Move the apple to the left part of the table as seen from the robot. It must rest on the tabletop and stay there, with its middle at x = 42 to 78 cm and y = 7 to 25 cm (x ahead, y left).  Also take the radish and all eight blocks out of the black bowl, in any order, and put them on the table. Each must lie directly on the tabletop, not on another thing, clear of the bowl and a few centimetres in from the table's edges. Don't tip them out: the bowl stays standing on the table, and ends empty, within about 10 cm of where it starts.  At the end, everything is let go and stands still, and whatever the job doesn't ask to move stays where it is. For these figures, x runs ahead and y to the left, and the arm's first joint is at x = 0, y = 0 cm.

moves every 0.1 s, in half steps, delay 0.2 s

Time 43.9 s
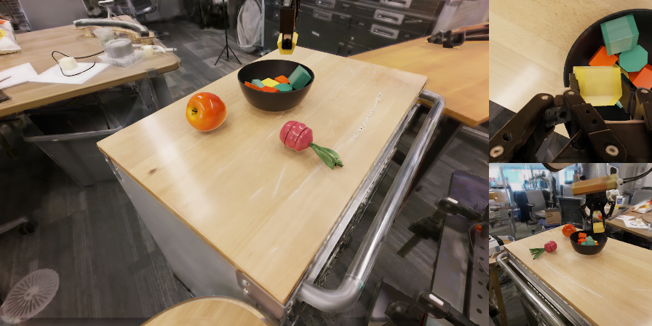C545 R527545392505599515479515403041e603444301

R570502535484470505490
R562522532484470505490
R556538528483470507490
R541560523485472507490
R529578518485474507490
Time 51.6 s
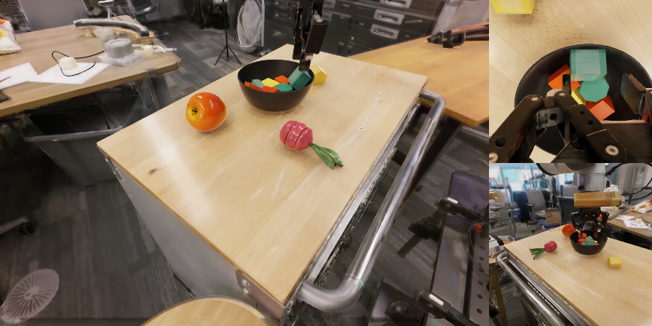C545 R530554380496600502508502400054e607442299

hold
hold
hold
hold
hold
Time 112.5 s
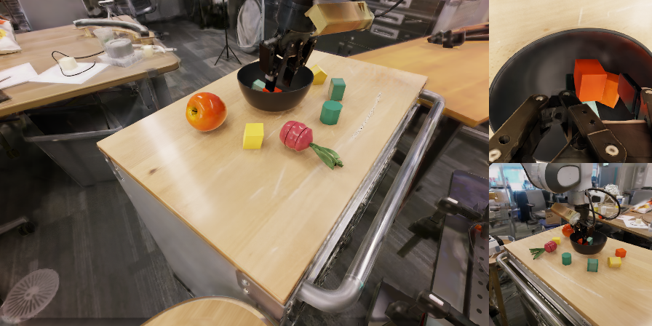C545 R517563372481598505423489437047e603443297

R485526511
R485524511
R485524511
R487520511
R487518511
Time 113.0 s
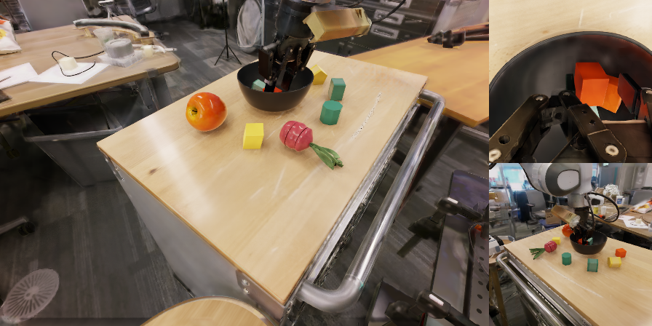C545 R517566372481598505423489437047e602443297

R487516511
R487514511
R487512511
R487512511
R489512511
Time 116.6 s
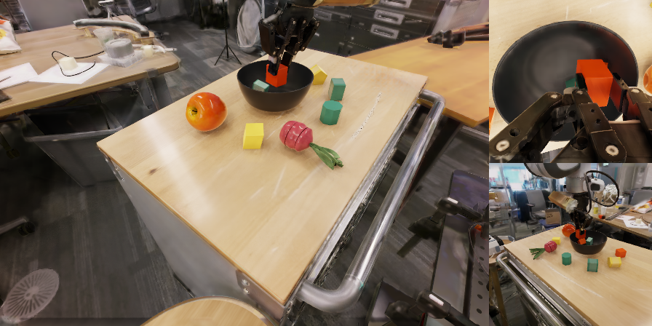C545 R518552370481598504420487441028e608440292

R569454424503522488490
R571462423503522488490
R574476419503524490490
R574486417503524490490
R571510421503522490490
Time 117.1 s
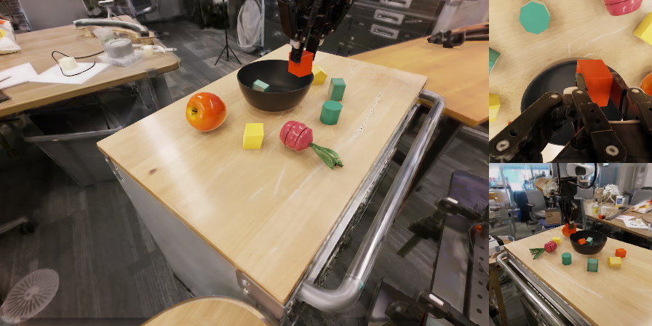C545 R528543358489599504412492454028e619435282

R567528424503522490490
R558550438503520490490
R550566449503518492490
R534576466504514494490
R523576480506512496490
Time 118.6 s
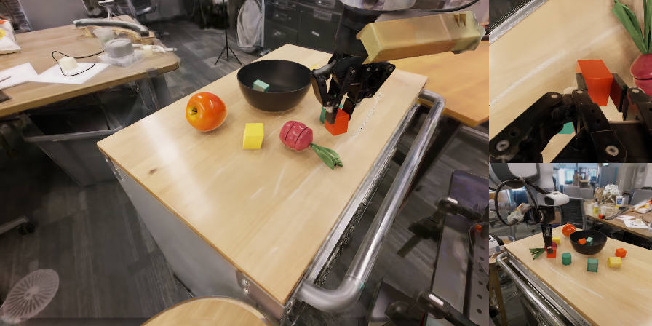C545 R542564342499600503404500473028e621434279

R500526504
R502520504
R500516504
R500510506506498500518
R500508506506498500518
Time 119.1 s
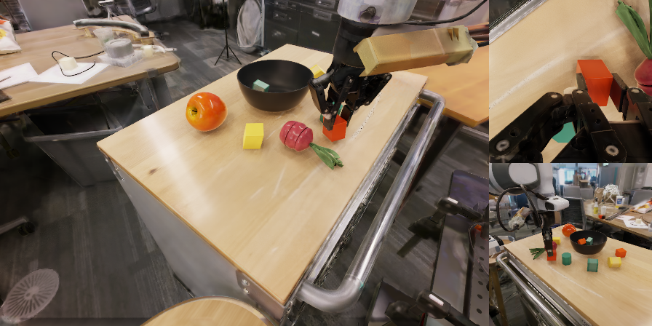C545 R542567341499600504404500473028e620435280

R500506506506500500518
R500506504506500500511
R502506502
R502506500
hold
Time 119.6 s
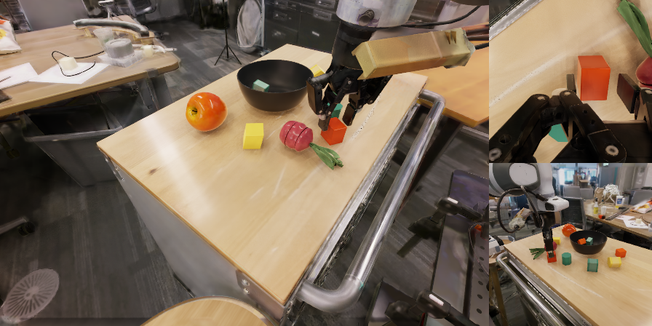C545 R541568342499600506404500472046e619435280

hold
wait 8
R498484502
R498468504
R487450521
R480432535
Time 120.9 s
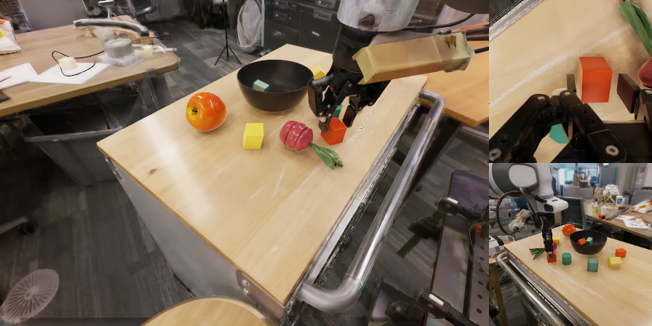C545 R542568342499600506404500472046e619435280

R471428550498508504500
R466432562496514506500
R462444566491526511500
R455456567489534515500
R449470567487542517500
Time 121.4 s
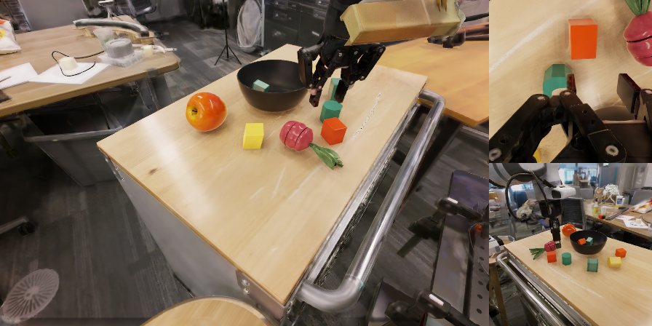C545 R537558351496600509403498477046e620435280

R445478566485544517500
R443486566483546519500
R441488566483546519500
R439494568481548521500
R437498570481548521500
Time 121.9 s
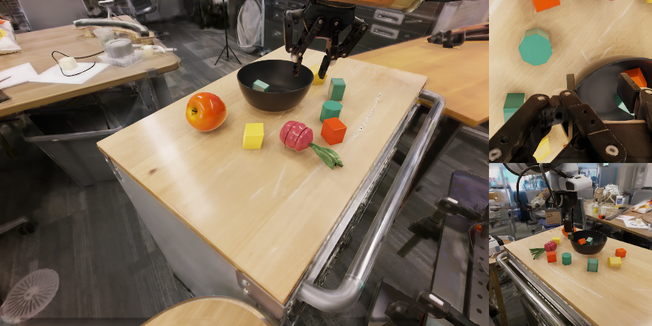C545 R529551364485599506401485506046e615436286

R431508572481546521500
R429516571483544521500
R442516554487532515500
R447526543487526513500
R450530535489524513500
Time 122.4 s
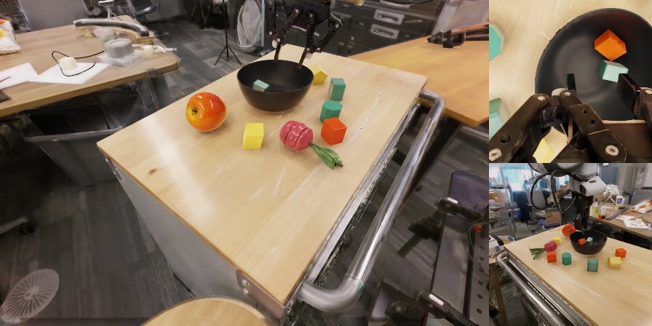C545 R520552376475597503409476535046e609440294

R452530531489522513500
R460524525491518511500
R465522518491512507500
R469518514493508508500
R471516510495508508500
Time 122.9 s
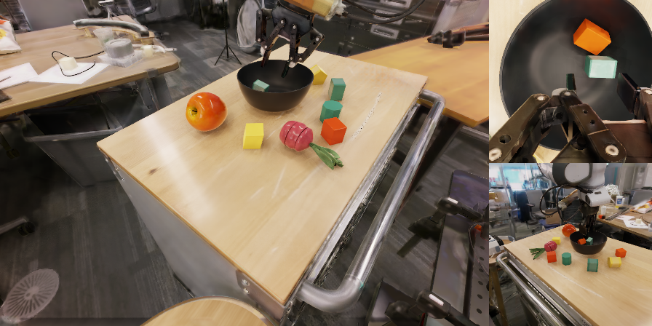C545 R515558381471596502415474546046e604444299

R473514508495506508500
R474512504496506506500
R474512502496504506500
R474512502496502506500
R476510502496502506500
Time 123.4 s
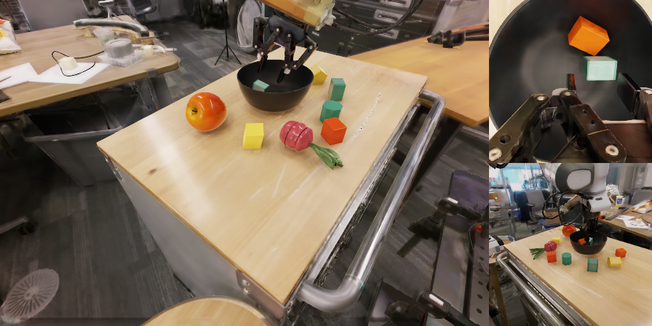C545 R514562382470595502417473549046e601445302

R478506503
R480502503
R482498503
R482496503
R486496501
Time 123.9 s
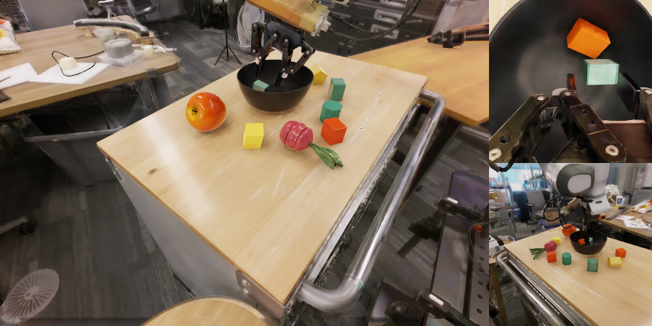C545 R513564382470595501418473550046e600446303

R490498501
R496500500
hold
hold
R502500496
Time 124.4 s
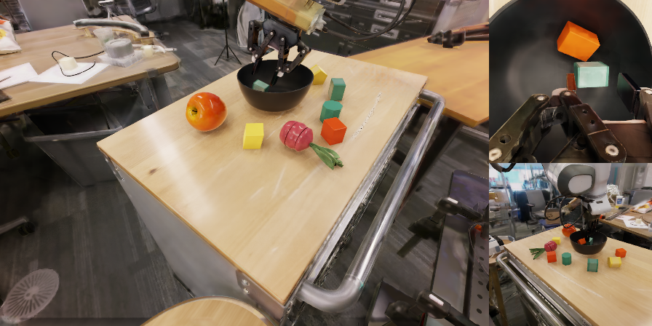C545 R510563383468595501419472551046e600447303

R502500496
R502500496
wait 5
R500502502502498496500
R496504502505498492500
R494508504505498490500
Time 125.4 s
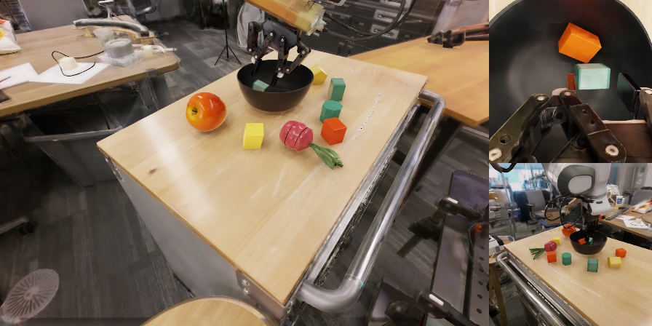C545 R510563382468595500418472550046e599447303

R494510506505498490500
R495514508505500490500
R497516510503500492500
R499518510503502492500
R499518510502502494500
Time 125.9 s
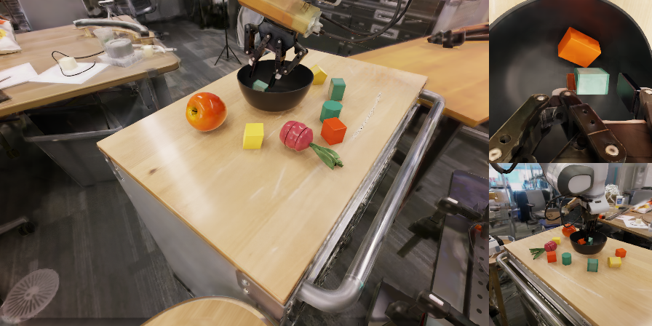C545 R509564381470595501416473548046e598448303

R499516510502502494500
R499516508504502494500
R499516508504502494500
R499516508504502496500
R499512510504502496500
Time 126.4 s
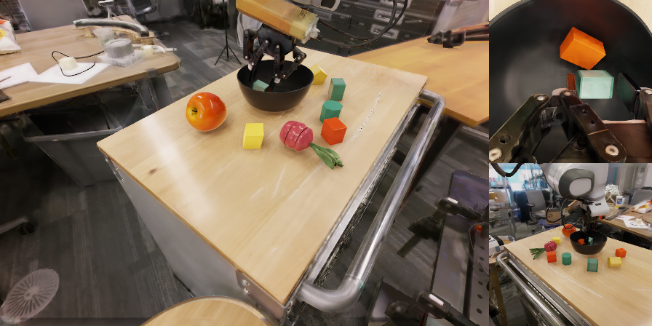C545 R509567381472596500416475548046e597449304

R499508510504504496500
R499504512504504496500
R499504512504504498500
R499504512504502498500
R499504510
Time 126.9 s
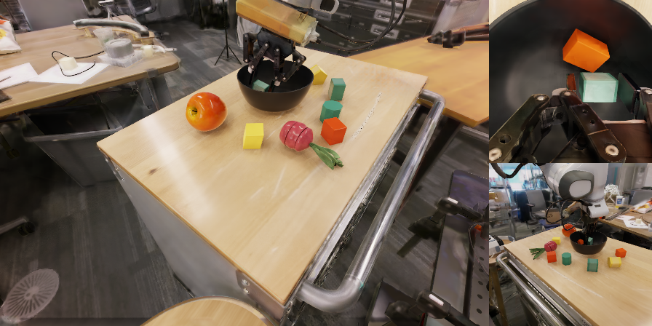C545 R509568381472596500416476548046e596449304

R497504508
R498502506
hold
hold
hold
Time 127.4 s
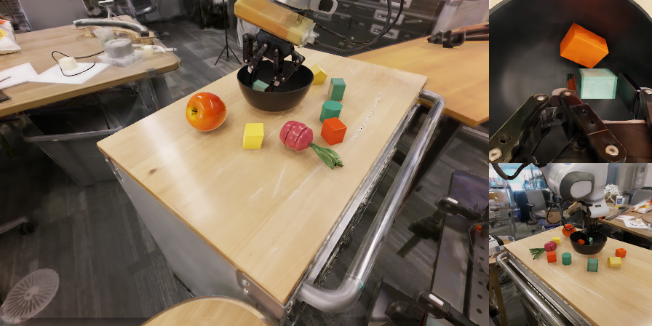C545 R509569383473596502416476548046e596450305

hold
hold
R500500498500500500460
R500500498500500500460
R502500498500500500460
R502500498500500500466
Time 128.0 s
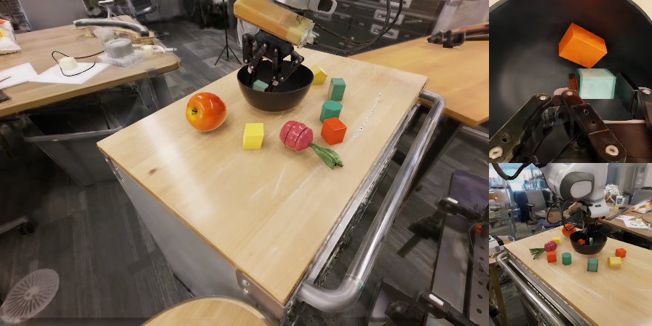C545 R509568383473596502416475548034e596450305

R504484498500500500467
R506468496500500500467
R511440489
R515414479
R519402459498500496490
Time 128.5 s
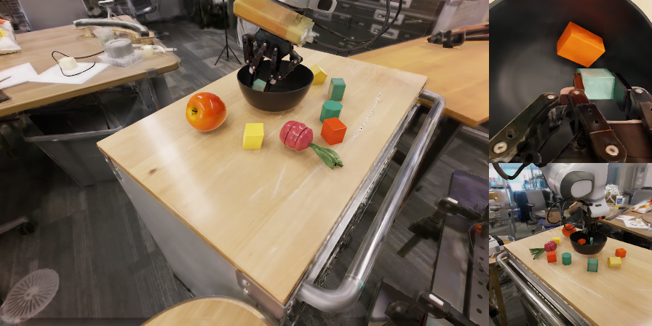C545 R508567383473596503416475548033e597449304

R520398441496500494490
R517410421497500490490
R514424405495500488490
R509444394495500488490
R505456390495500486490
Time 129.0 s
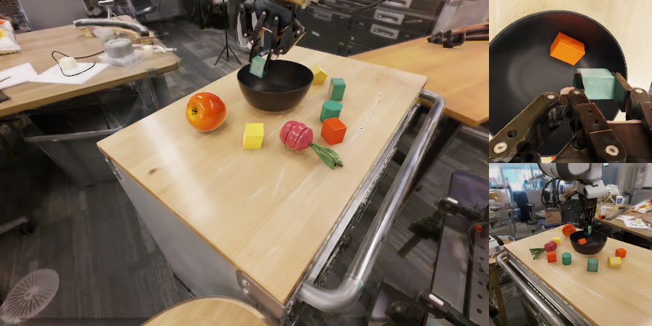C545 R507551377475597503415477548033e602444298

R501468390495500486490
R495476391495500484490
R489484393495500484490
R485490395497500484490
R479500400497500484490
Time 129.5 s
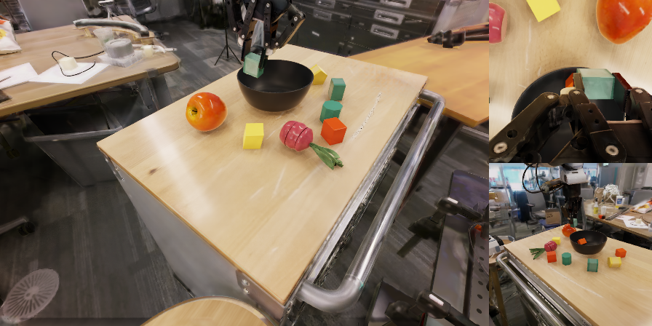C545 R503545359483599502414485548033e604441291

R472506404497500484490
R466516414495500484490
R459524423495500484490
R452540437495500484490
R445554448497500486490
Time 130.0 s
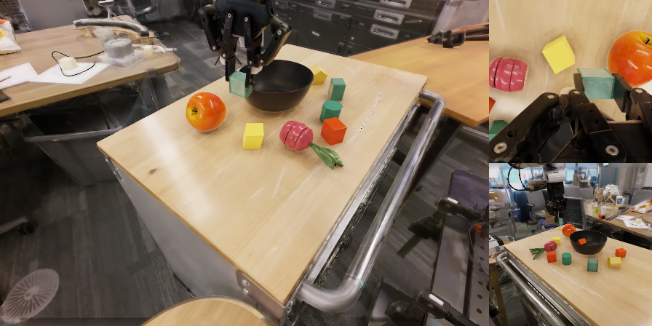C545 R497546343491600502413491548033e602441288

R448568462497500488490
R454572473497500488490
R465558484497500490490
R470550492498500494490
R476542494
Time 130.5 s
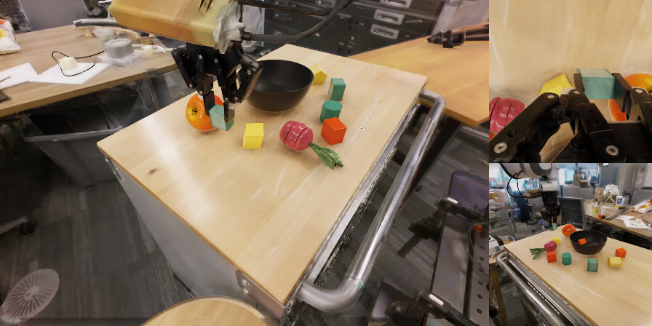C545 R489558334498600500413498549033e592446290

R480536495
R484526495
R488522495
R490518495
R490518495
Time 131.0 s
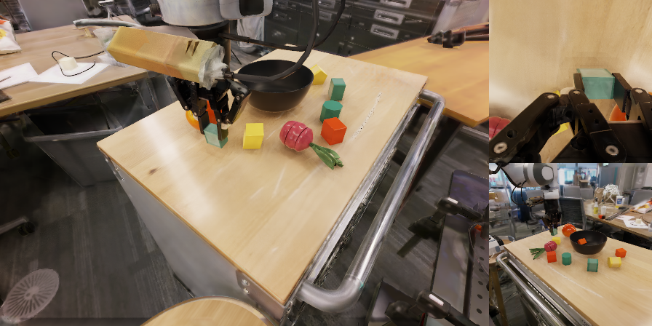C545 R486565334500600500413500549033e587449292

R490518495
R492514495
R492514495
R492516495
R494512496
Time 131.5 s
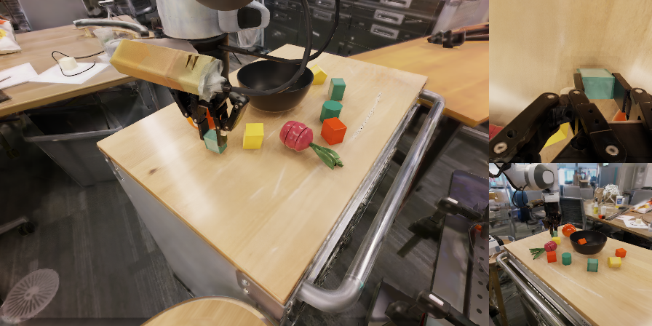C545 R486568334500600499413500549033e586451293

R494508496
R494504496500500500519
R494500496500500500519
R494500496500500500519
R496500496500498500512
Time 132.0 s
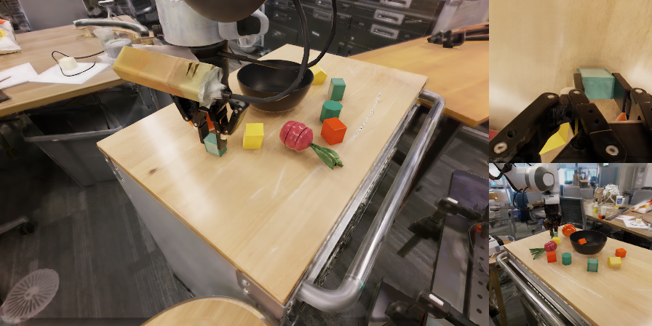C545 R485570334499600499413500549040e585451293

R496500496
hold
hold
hold
hold
